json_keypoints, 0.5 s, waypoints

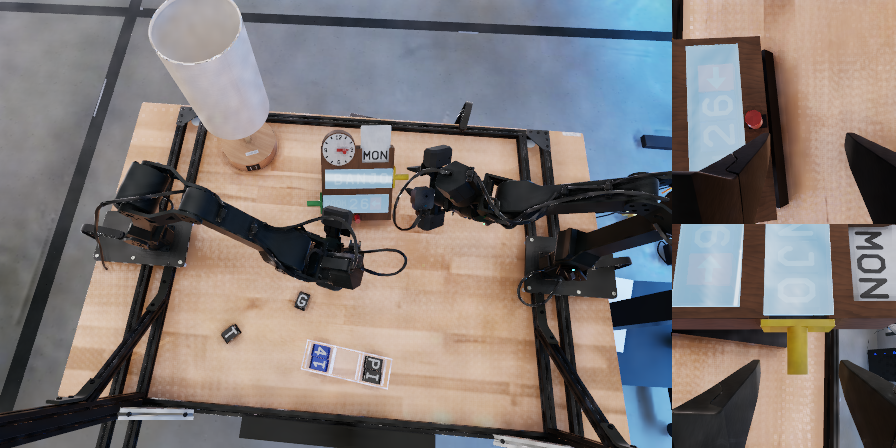R 155 -116 125, 55 59 -60, 70 7 71, 45. L 20 19 69, 53 -42 -73, -80 4 -60, 44. Camera -241 29 905, 34 2 -94, 7 -100 0
{"right": {"points": [89.7, -186.3, 196.5, 132.6, -117.9, 102.0, 178.0, -113.5, 148.0]}, "left": {"points": [-43.8, 70.2, 156.5, -5.4, 20.7, 49.2, 45.8, 17.9, 88.1]}}

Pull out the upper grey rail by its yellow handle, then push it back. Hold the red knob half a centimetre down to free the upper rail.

{"right": {"points": [89.8, -186.5, 195.9, 132.7, -118.4, 101.0, 178.8, -114.0, 147.8]}, "left": {"points": [-24.9, 58.9, 152.0, 31.0, 4.0, 55.4, 77.2, 8.5, 101.8]}}
